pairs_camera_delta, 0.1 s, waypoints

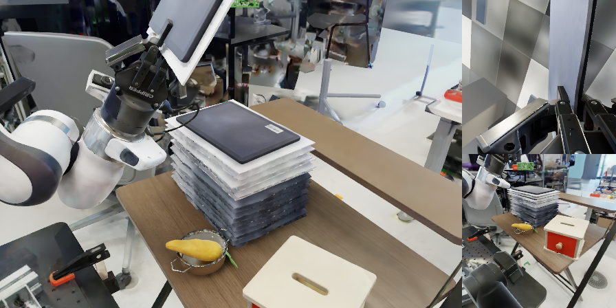R -85 -175 551, 54 -74 -41, -80 -31 -50, 13. Camera 572, 0 -86 -51

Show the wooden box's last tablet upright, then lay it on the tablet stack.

position x=+50 y=+21 z=+82 rotation rx=-9.5 ry=-17.8 rz=+15.9 grip=-13
